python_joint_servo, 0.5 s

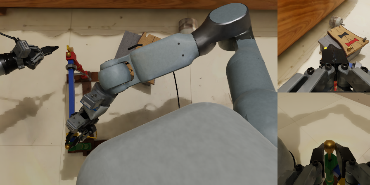R joints -1 65 -67 105 43 -15 -32, 191 225 369, -39 78 -50, 90 44 -1, 18. L joints 0 -33 56 -70 -59 -13 59, 530 143 382, 13 -90 -41, -99 -14 0, 0. Camera 93 13 1203, 20 -9 -98, -41 -91 0
right.servo_j([-0.016, 1.143, -1.175, 1.835, 0.754, -0.262, -0.559])
right.gripper.move(0.018)
left.servo_j([0.008, -0.583, 0.970, -1.224, -1.028, -0.223, 1.037])
left.gripper.move(0.000)

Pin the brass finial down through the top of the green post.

right.servo_j([-0.020, 1.142, -1.180, 1.826, 0.747, -0.250, -0.561])
right.gripper.move(0.000)
